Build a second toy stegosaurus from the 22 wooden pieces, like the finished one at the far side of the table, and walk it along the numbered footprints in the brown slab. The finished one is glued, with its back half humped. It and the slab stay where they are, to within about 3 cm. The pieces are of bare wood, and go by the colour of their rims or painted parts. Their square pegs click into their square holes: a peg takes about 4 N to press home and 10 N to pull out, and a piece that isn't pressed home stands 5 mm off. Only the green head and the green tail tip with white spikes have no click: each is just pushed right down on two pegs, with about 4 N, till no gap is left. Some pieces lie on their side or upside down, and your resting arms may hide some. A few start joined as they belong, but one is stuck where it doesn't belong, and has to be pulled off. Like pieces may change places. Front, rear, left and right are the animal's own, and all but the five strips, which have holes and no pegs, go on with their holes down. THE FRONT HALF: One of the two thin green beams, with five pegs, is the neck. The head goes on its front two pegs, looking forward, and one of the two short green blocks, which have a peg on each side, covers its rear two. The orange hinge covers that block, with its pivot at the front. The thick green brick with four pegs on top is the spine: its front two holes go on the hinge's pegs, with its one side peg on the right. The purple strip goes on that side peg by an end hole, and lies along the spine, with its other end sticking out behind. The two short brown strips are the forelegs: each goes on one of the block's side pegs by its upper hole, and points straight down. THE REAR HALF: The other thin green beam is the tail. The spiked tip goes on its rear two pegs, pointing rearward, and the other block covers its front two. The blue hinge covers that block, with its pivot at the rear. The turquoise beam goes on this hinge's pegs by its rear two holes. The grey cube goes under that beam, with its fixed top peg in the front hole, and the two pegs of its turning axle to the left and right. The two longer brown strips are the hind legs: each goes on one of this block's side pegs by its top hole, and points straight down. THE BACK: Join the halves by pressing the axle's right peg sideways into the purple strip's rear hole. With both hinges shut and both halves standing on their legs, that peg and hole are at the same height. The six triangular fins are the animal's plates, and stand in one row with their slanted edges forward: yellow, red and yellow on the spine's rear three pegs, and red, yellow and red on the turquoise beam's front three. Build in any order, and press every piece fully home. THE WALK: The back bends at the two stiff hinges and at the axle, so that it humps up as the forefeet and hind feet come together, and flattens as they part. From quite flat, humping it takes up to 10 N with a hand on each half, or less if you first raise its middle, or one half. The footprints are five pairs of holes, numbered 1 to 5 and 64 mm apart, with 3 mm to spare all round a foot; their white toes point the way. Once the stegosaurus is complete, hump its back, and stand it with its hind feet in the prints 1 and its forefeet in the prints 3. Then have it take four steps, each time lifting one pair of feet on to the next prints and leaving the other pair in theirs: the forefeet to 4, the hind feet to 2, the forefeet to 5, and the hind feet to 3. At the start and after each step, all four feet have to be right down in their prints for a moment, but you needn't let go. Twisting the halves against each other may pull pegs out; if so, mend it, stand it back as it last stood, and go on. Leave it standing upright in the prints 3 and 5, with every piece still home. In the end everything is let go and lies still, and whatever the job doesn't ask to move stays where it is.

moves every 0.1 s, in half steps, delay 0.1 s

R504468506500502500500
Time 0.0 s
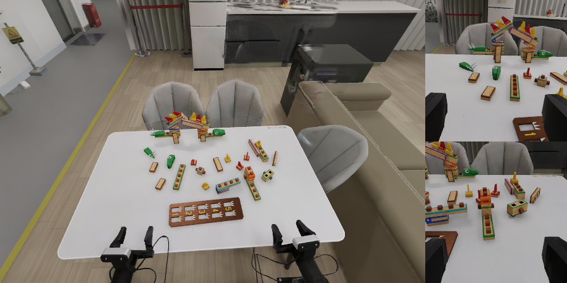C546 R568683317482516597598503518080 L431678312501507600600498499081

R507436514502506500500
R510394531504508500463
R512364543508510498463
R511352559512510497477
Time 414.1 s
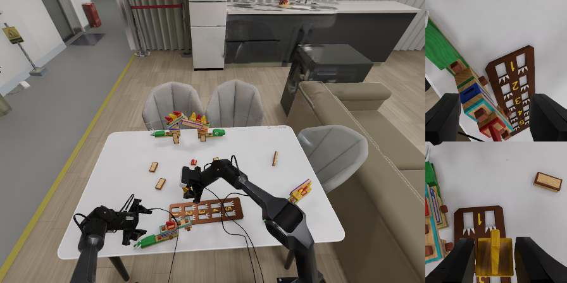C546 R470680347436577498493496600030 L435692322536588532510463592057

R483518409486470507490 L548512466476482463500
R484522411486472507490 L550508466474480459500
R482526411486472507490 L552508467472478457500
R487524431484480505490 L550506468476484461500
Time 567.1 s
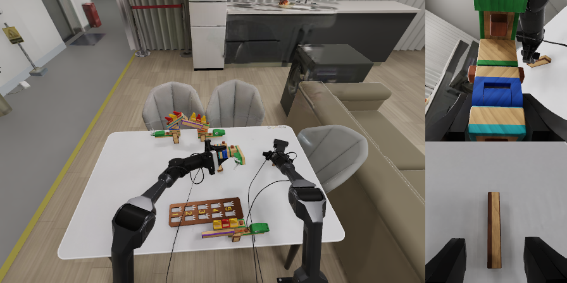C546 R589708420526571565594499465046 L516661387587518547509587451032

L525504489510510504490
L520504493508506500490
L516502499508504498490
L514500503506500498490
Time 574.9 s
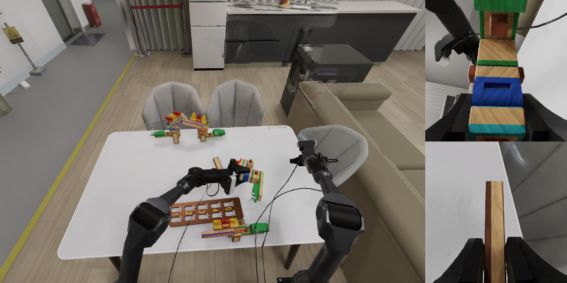C546 R615683396528567569595470490015 L538673367596520520488593466032

R543478448505486472490
R545482446506484468490
R534490462505488474490
R532496462506486470490
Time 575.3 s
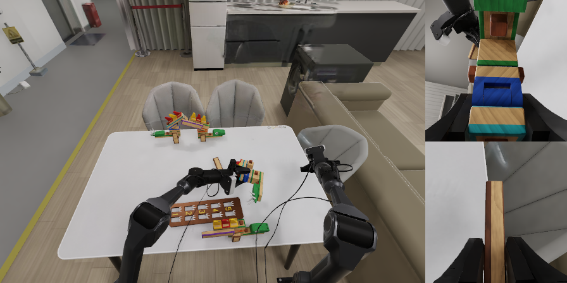C546 R623679386534561572589454498015 L538673367596520520487593465032

R532500458506484468490
R528504453504480464490
R522508455504476460490
R506516460502472462490
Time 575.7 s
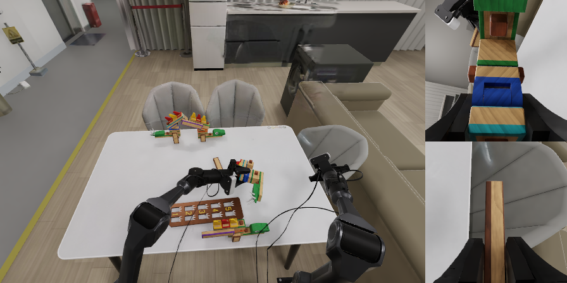C546 R629678377538554575577437506015 L538673367596520520487593465032

R496520464502470464490
R480526467504468470490
R467530470503466474490
R449536475505462480490
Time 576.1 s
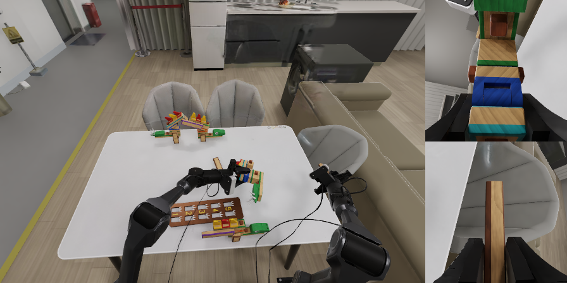C546 R628681369534547581560422520015 L538673367596520520487593465032

R439540479505458484490
R425540480504458490490
R417540482504458494490
R436532489506470500490
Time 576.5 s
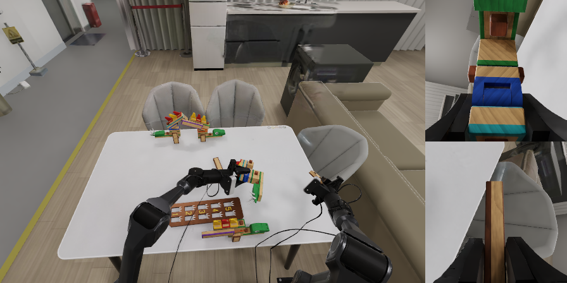C546 R617685364518544588544416533015 L538673367596520520487593465032

R434532489506472504490
R429534486506472508490
R433532487505474510490
R427530486505474512490
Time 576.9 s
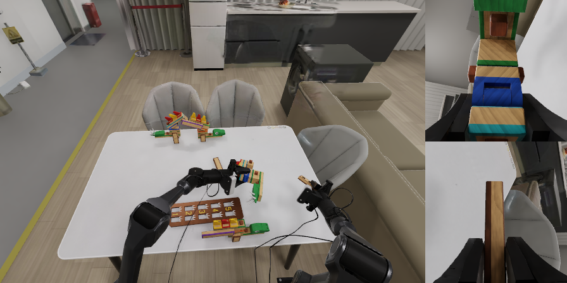C546 R606688362503543590535415539015 L538673367596520520487593465032

R423528486505472512490
R423528486505474514490
R415524488505472514490
R409520487507472516490
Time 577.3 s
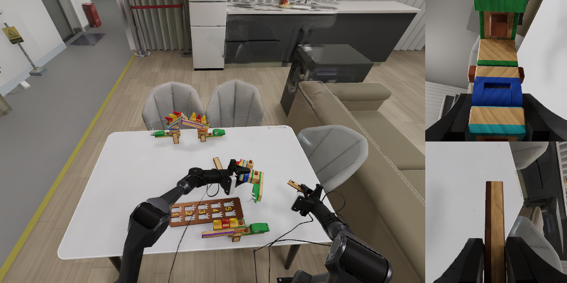C546 R595691359488541590528414543015 L538673367596520520487593465032

R411518487507474516490
R409514487509474516490
R408512489509476516490
R408510489509476516490
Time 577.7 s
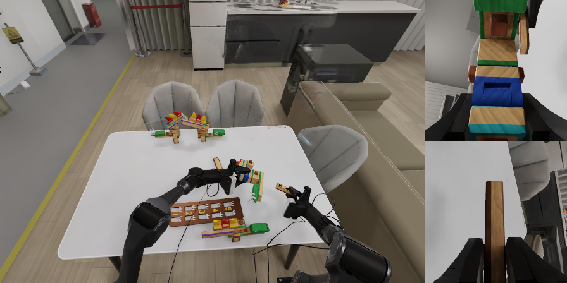C546 R580691356471537588520412543015 L538673367596520520488593465032

R412506492509478516490
R412506494509480516490
R436508499507488516490
R442508501505492514490
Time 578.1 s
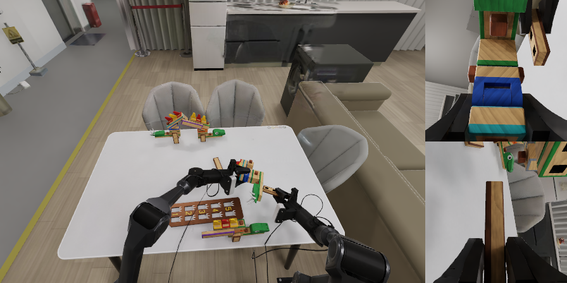C546 R566690354457531585513409540015 L538673367596520520488593465032

R444508503505494514490
R460512504501498514490
R464510504501500514490
R466510506499500512490
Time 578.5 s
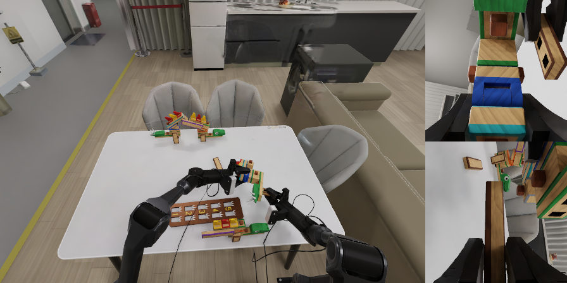C546 R558689354452527583510407536015 L538673367596520520488593465032

R474512507499502512490
R480508509497502512490
R483506511497504510490
R487506511497504510490
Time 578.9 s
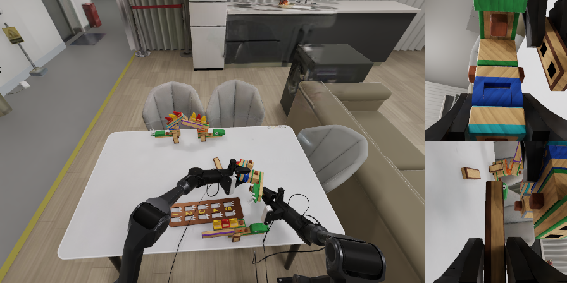C546 R553688354449526582508407535015 L538673367596520520488593465032

R497500514497506510490
R505492516497506512490
R507490516497506512490
R505494512495506514490
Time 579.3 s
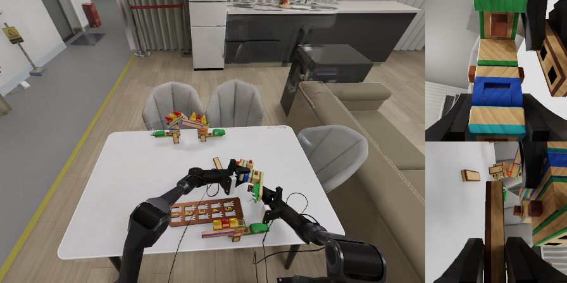C546 R552687355449526582507406534015 L538673367596520520488593465032

R505496512495506512490
R507494512495508514490
R507496514495506514490
R505500512495506514490
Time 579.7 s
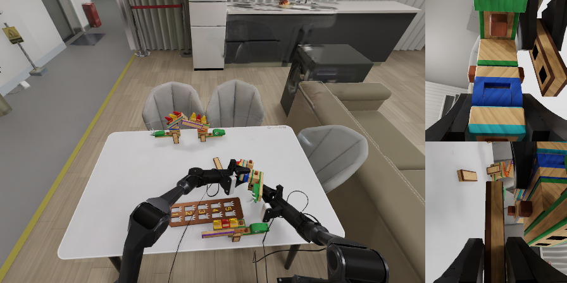C546 R552685356449526582507406534015 L538673367596520520488593465032

R505504510495506514490
R505506510495506512490
R505508510495506512490
R505508510495506514490
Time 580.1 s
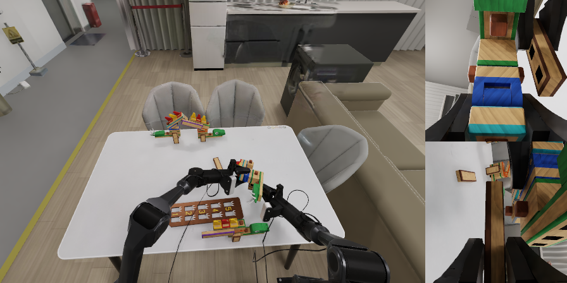C546 R552684356449526582507406534015 L538673367596520520488593465032

R506508508495506512490
R504504508497504510490
R502502504498502506490
hold
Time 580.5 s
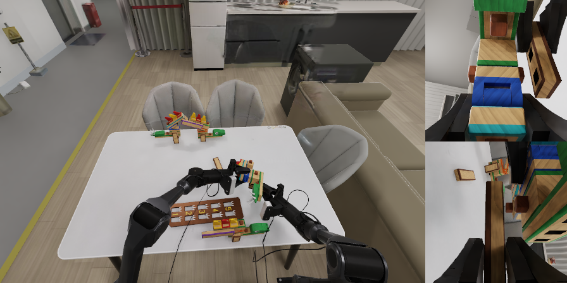C546 R553685357450525583513407536015 L538673367596520520488593465032

hold
hold
R500498500
R502496500
R502494502
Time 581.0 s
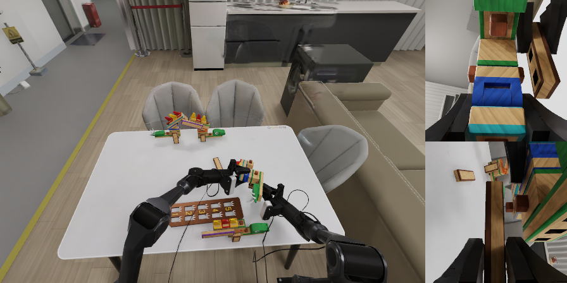C546 R553685357450525583514408536015 L538673367596520520488593465032

R500492502
R500492500502500496490
R500492498
R500492498
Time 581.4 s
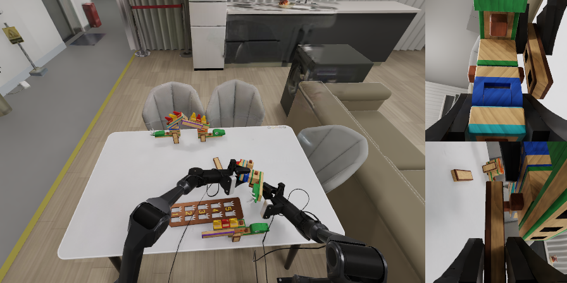C546 R553684358450524583515408536015 L538673367596520520488593465032

R500490498
R500490498
R500492498
R500492498
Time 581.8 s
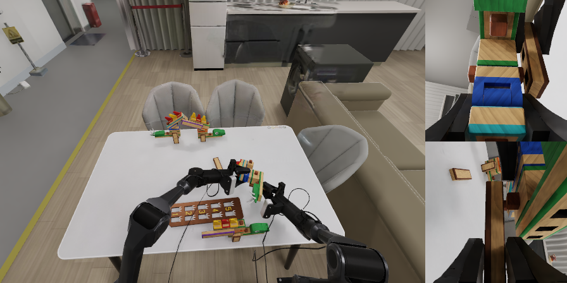C546 R553683358451524584515408535015 L538673367596520520488593465032

R500492498
R500492500
R500492500
R500480502506500498490
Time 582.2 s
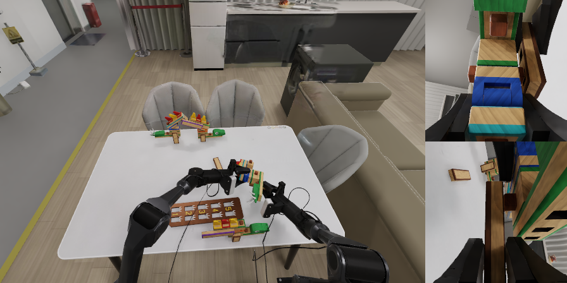C546 R554682359451524584515408535015 L538673367596520520488593465032

R500468502510498501490
R500470502508498500490
R498474502508498500490
R498476500506500500490 L500506500
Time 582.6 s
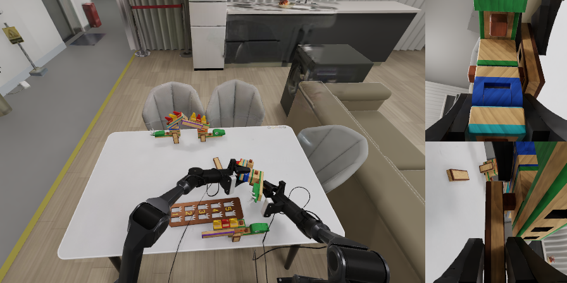C546 R554681359450524583514407535015 L538672367596520520488593466032

R498478500506500500490 L500506500
R498478500506500500490 L500506500
R498478500506500500490 L500506500
R498480502506500502490 L500508502
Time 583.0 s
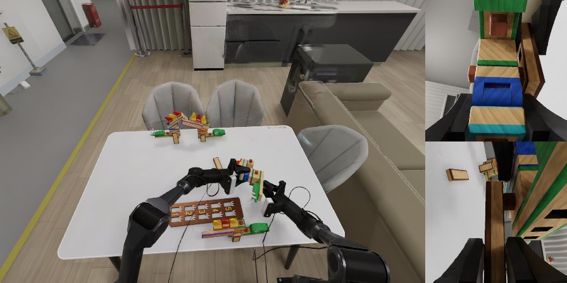C546 R554681359451524584513407534015 L538672367596519520488593466032

R498484502 L500508502
R498486502 L500510502
R498488502 L500510502
R498488502 L500510500
R498490502 L500510500
R498490502 L500510500
R498490502 L500510500
R498492500 L500508500
R498492500 L500508500
R498492500 L500508500
R498494500 L500508500
R498494500 L500508500
R498494500 L500508500
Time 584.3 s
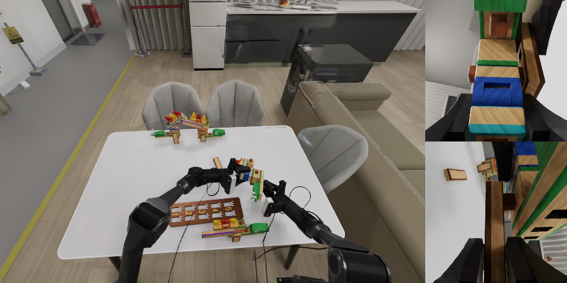C546 R554680359451523584514407534015 L538671367596518520489593466032

R498496500 L500508500
R498496500 L500508500
R498496500 L500508500
L500508500
L500508500
L500508500
R500498496500498496490 L500506500
R498498494498498494490 L500506500
R498498492498498494490 L500506500
R498500494 L500506502
R498500496 L500506504
L500506502
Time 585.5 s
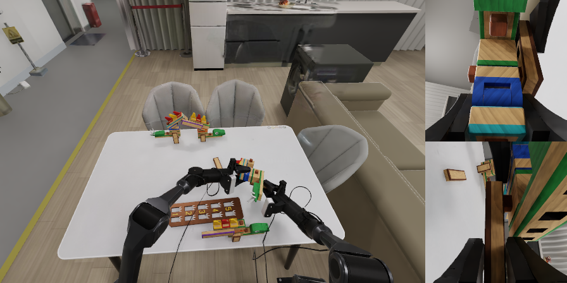C546 R554679358451523584513407533015 L538672367596519519488593466032

R498506496
R498506498 L500498504
R498504498 L500498504
R498504498 L498496504
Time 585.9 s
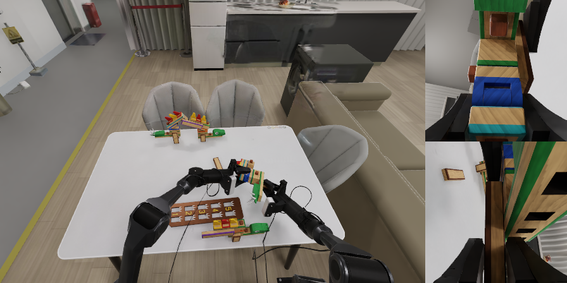C546 R554679358451523584513407533015 L538672367596520519488593466032

R498490502502498500490 L498496504
R498480506506498502490 L498496504
R496482504506498502490 L498496504
R496482504506498502490 L498496502
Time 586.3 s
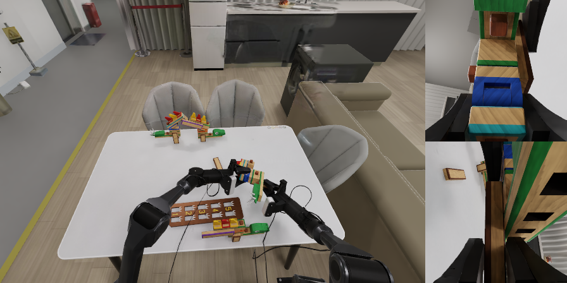C546 R554678358451524584512407534015 L538672367596519519488593466032

R496484504
R498484504
R498486502
R498486502
R498488502
R498488502
R498490502
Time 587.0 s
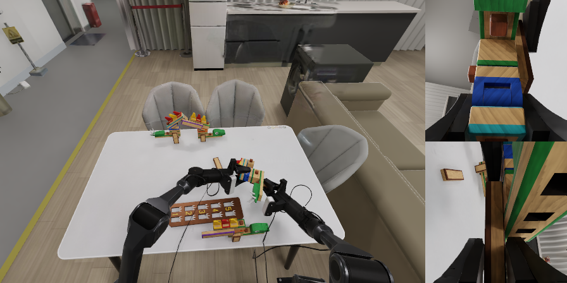C546 R554677359450523584512406533015 L538671367596519520488594467032

R498494500 L500506500
R498494500 L500506500
R498496500 L500506500
R500496500 L500506500
R500496500 L500506500
R498496500 L500506500
R498496500 L502506500
L502506500
L500504500
L500504500
L500506500
L500506500
R498490500 L500514500500502502490
R498482502502498500490 L502522498498502504490
R498474504506498502490 L502530496498502506490
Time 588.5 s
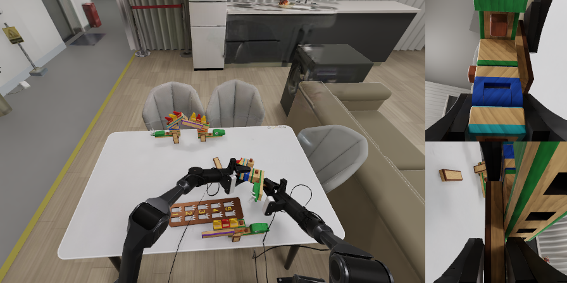C546 R554677359450523584513406533015 L538671367596518520489593466032

R498468504510496504490 L502538496498502508490
R496460504512498507490 L500546496497502510490
R494452504514496509490 L500554496495502512490
R494446506518496509490 L500562494495504514490
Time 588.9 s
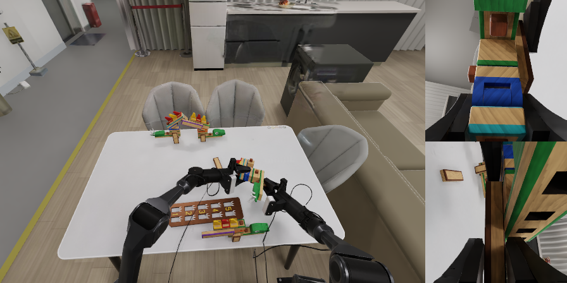C546 R554677359450523583512406533015 L538671367596518520489593466032

R492438506519496511490 L500570492495504514490
R492430506521496513490 L503576490495504516490
R492424506523496513490 L503584490495504518490
R490416505527496515490 L501592488495506520490
R490408505529494517490 L501600488495506522490
R490402505535494518490 L501608486495506524490
R492394506539496518490 L501616486493506526490
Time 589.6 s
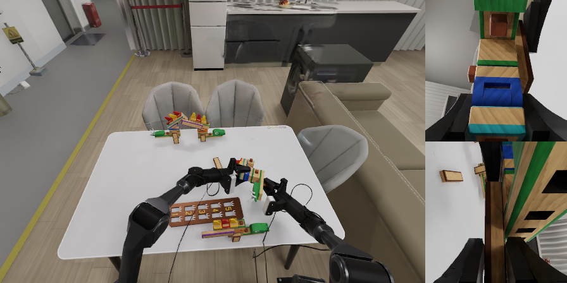C546 R554676359450523583512406533015 L538670367596518520490593465032

R488396505533494516490 L501616486493506526490
R486398505527492517490 L501614486493506524490
R488402505523492521490 L501616484493506526490
R488404503523494525490 L501616484493506526490
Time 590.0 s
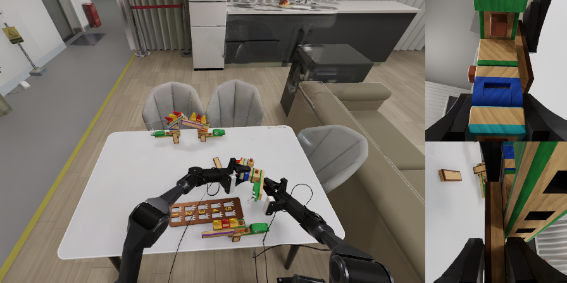C546 R554676359449523583511406533015 L538670367596518520490593466032

R488402503529496525490 L501616484493506526490
R492400504537498526490 L501616484493506526490
R494422504529498519490 L501594488495506520490
R494440504521498513490 L500574492497504516490
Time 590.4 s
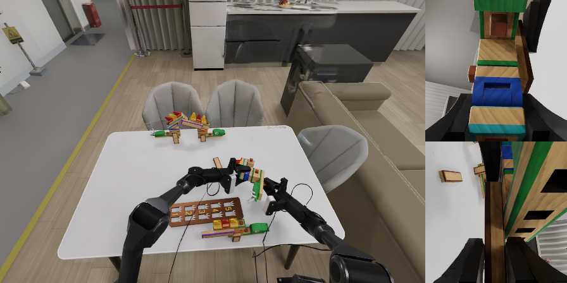C546 R554676359450522584512406532015 L538670367597518519490593466032

R494456506513498511490 L500558494497502512490
R494470506508498506490 L500548496497502510490
R496478506506498504490 L500540498497502510490
R496476506506500504490 L500540498497502510490
R498484506504500502490 L500534498498502508490
R498492504 L500528498500502506490
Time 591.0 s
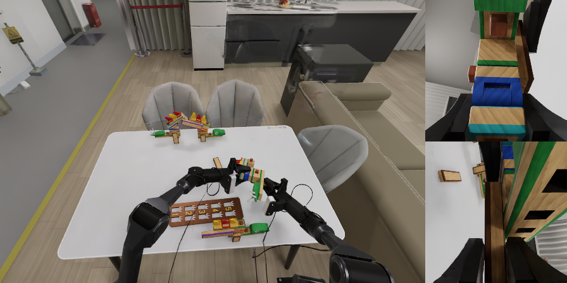C546 R554676359450522584512406532015 L538670367596518519490593466032

R498496504502500500490 L500524498
R498500502500500500490 L500520498
R498506502498500500490 L500516500500500504490
R498512502496500498490 L500510500
R500514500 L500508500502500502490
R500514500 L500508500
R500514500 L500508500
R500514500 L500508500
R500514500 L500508500
R498514500 L500508500
R500514500 L500508500
R500512500 L500508500
R500510500 L500506500
R500510500 L502506500
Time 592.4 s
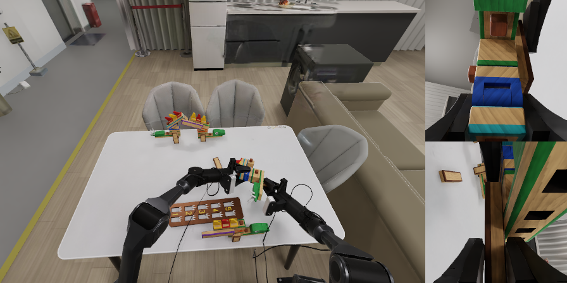C546 R554676359449522583512406532015 L538671367596518519489593466032

R500508500 L502504498
R500506500
R500504500
R500504500
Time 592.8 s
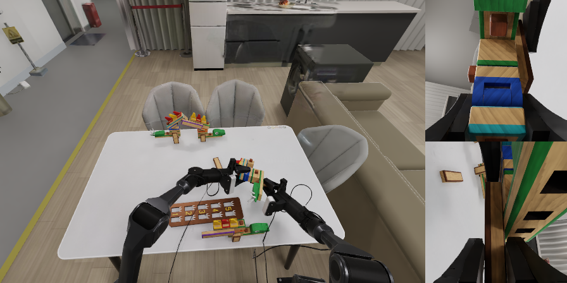C546 R554677359450523583512406533015 L538671367596518520489593466032

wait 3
R500502500500500498522
R500500500500500500522
R504498494500500500516
R512500491 L502484496
R517500481 L502482494
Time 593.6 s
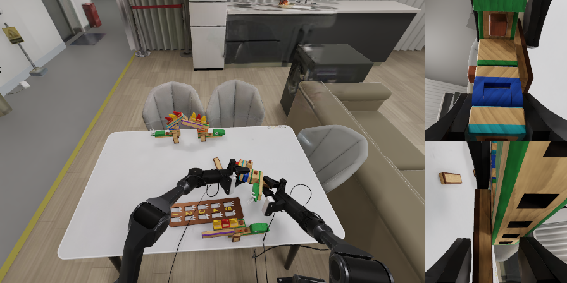C546 R553676358448522583511406531036 L537674368596520521488593464032

R519500473 L502482494
R524498467 L500484498
R528498465496504502500 L496486504
R530502465494504502500 L496488506
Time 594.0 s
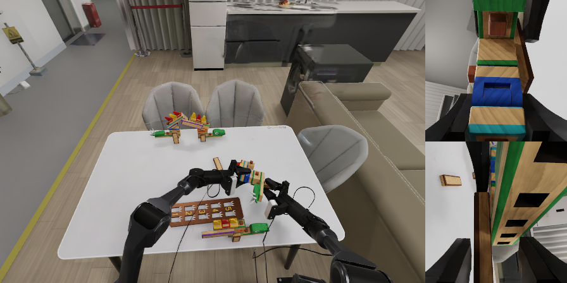C546 R554674353447520582511405530037 L539673366596520519488593464032

R532506470492506500500 L496490506
R540498468490508499500 L496494506
R552494467488512499500 L496494506
R569508485476524497500 L500464500499500490490
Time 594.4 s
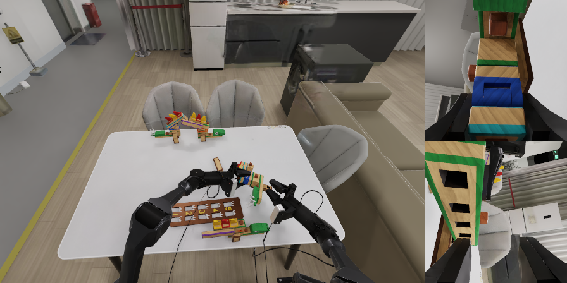C546 R556664347443512581512403522037 L538680367595526520482592466032

R584510506472534497500 L502444496499502486490
R593524529472542499500 L506416498505498488490
R600542543472548501500 L508394502508496492490
R592556543474546501500 L506410504508496496490
